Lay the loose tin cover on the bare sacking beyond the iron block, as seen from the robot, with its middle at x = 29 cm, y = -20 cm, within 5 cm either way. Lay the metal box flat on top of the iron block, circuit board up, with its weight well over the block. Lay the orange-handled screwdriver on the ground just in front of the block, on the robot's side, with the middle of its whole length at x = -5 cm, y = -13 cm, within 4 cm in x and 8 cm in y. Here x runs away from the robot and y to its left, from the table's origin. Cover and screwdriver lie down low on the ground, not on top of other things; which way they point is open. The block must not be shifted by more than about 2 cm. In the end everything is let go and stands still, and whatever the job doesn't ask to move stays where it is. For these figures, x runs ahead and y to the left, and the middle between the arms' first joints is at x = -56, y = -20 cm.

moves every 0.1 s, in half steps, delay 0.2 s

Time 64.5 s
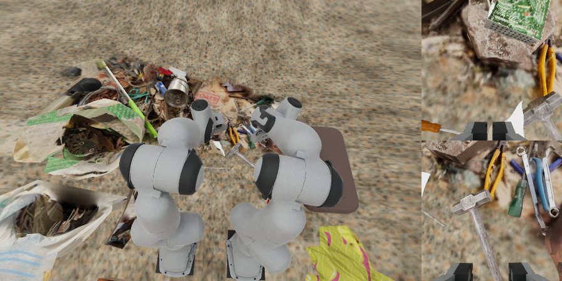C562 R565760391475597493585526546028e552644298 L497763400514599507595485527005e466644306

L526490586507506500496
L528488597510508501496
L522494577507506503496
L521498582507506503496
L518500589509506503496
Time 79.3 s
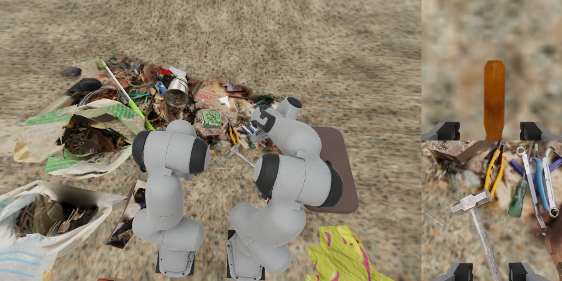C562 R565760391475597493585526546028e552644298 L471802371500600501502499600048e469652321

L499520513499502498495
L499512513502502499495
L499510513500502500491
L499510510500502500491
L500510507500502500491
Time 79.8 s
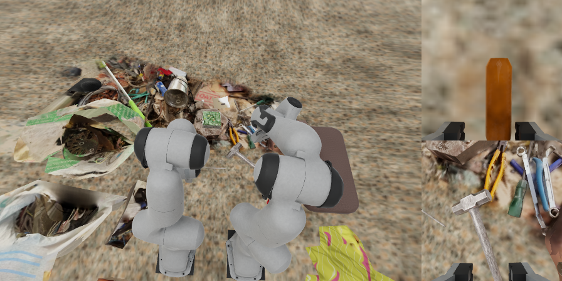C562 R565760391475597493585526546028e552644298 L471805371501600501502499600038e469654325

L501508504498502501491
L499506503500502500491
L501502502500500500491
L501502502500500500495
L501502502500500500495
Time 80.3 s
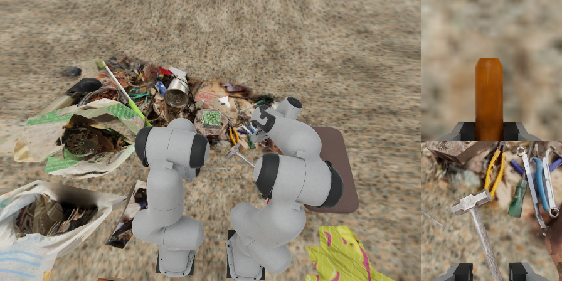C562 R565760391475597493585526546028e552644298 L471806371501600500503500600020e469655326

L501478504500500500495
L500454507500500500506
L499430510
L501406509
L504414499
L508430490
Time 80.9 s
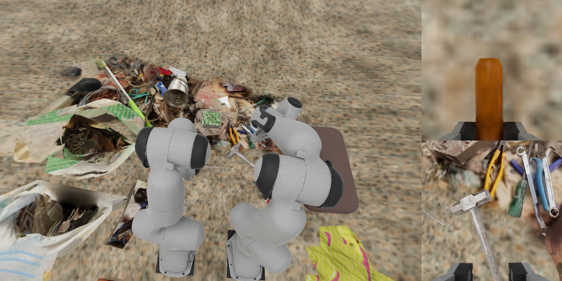C562 R565760391475597493585526546028e552644298 L470803374500600500503500600020e470654324

L507452481
L502468474
L501476473
L501476476
L502474482
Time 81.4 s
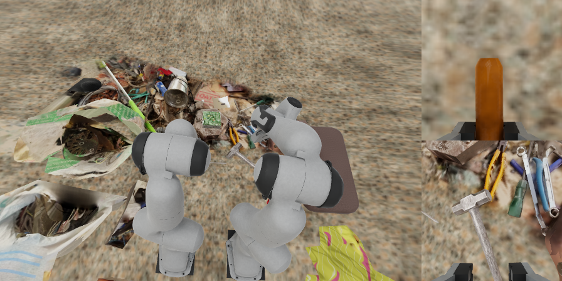C562 R565760391475597493585526546028e552644298 L471797375501600501504499600020e470650318

L506474491
L506478498
L504484502
L501494504
L499502506
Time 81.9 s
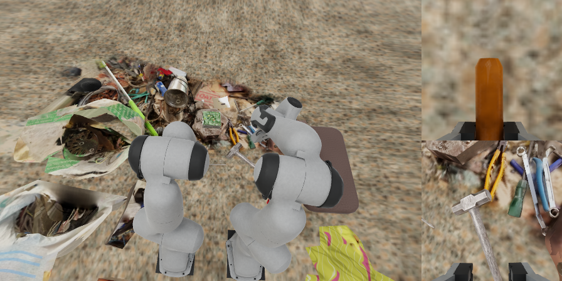C562 R565760391475597493585526546028e552644298 L472794372501600500503500600020e469648314

L498506504
L499508503
L499508503
L499508503
L499508503
L499508503
L499508503
L499508503
L501506504
L497506535503500501500
L495506568507500500500
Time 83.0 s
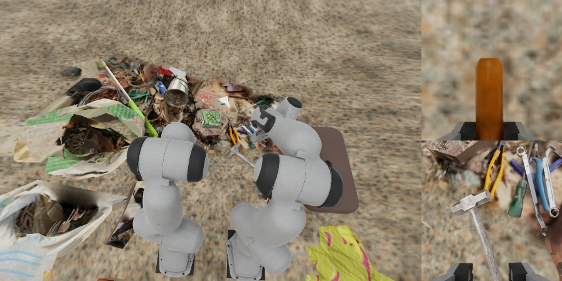C562 R565760391475597493585526546028e552644298 L471793372501600500503500600020e468648314

L492506589510500501500
L487508600512500499500
L485510604512502499500
L484512599512502499500
L487516600511502498500
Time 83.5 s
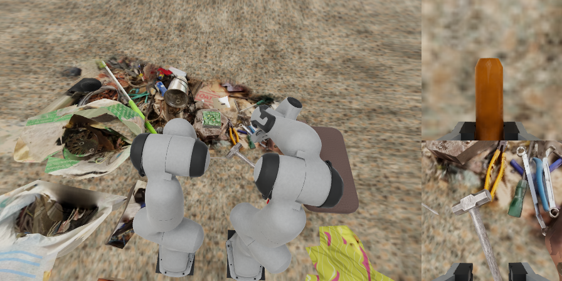C562 R565760391475597493585526546028e552644298 L471793385500600505502495600020e469650319

L489518599512504497500
L493524584509504496500
L495530565508502497500
L499536546505502497500
L502538532
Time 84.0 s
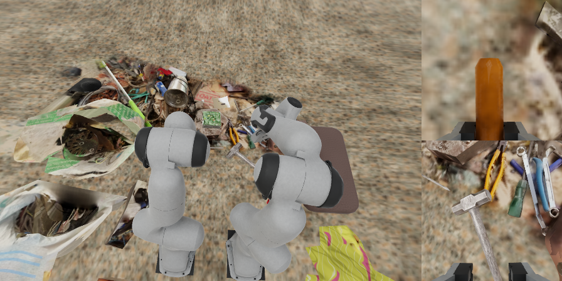C562 R565760391475597493585526546028e552644298 L468797401500599510503490599020e469656328

L502536525
L501534523
L499522520
L499510517
L500500514504500495515
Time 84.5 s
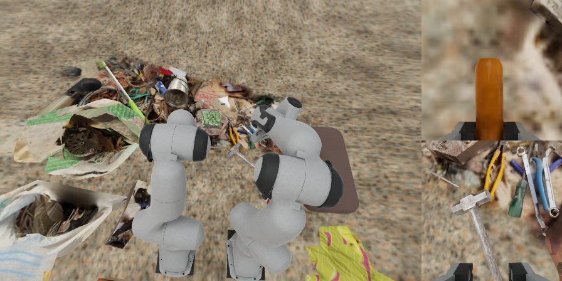C562 R565760391475597493585526546028e552644298 L469804404500599511503489599020e470661334

L501498512504500495515
L499498510505500497511
L498498508
L499500506
hold
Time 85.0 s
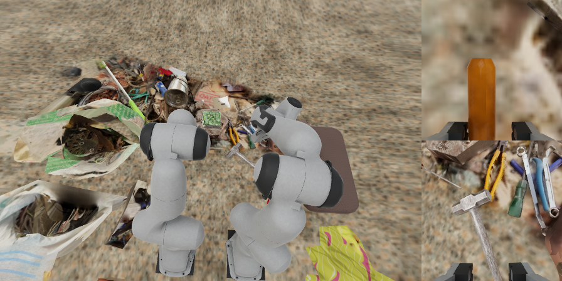C562 R565760391475597493585526546028e552644298 L469804405501599512502488599035e470663335

L500464500
L499428496
L510396486
L522370471
L549360443
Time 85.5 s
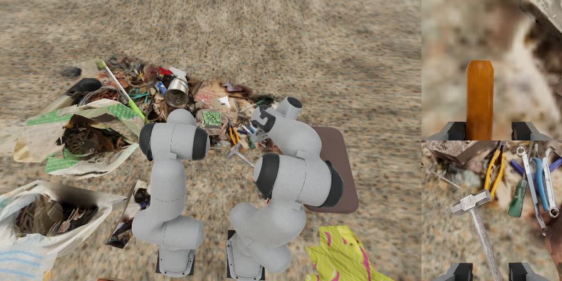C562 R565760391475597493585526546028e552644298 L469801407501599514503486599035e470660332

L570360417
L557398419
L562404409
L564406405
L546428421496496501500
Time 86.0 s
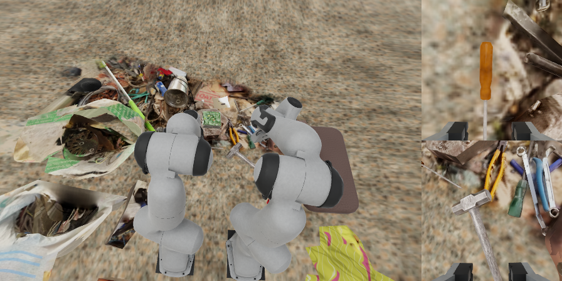C562 R565760391475597493585526546028e552644298 L479780402502599515504485599035e471649316

L528446438
L505468453
L490484463
L489492469496496505500
L493492471496498505500
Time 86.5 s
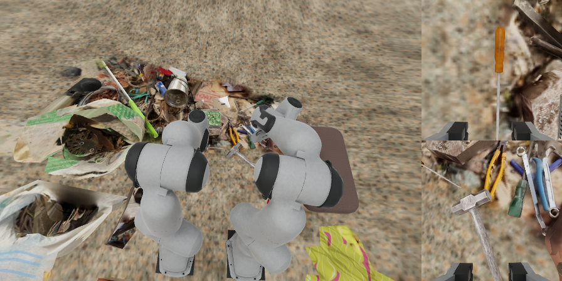C562 R565760391475597493585526546028e552644298 L486772396503599514504486599035e469644306

L498488475
L502486482
L502488489
L499494496
hold
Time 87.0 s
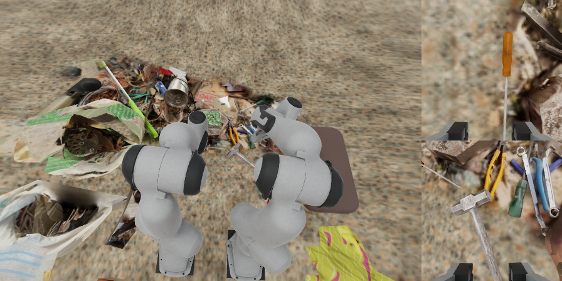C562 R565760391475597493585526546028e552644298 L485771392501599512503488599035e467643303

L499504503
L501506504
L501506504
L501506504
L501506504
L501506504
L501504504
L501504504
L501504504
L501504504
L501504504
L501504504
L502502506
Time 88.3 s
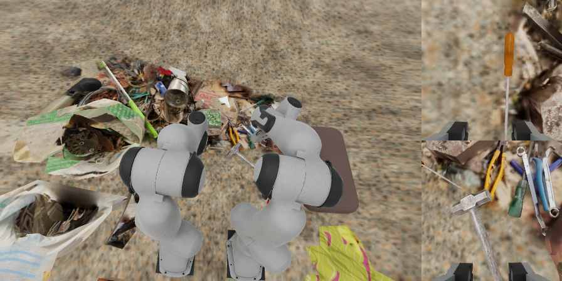C562 R565760391475597493585526546028e552644298 L485771391501599512503488599035e467643302

L502502506
L502500506
hold
hold
hold
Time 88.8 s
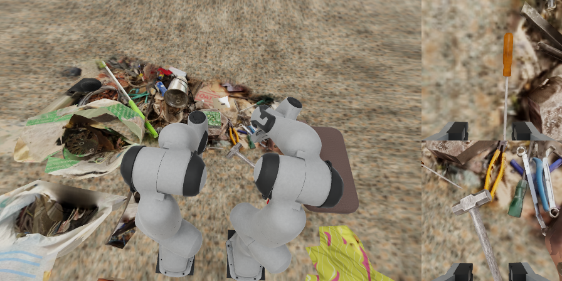C562 R565760391475597493585526546028e552644298 L485771392501599512503488599035e467643303

done
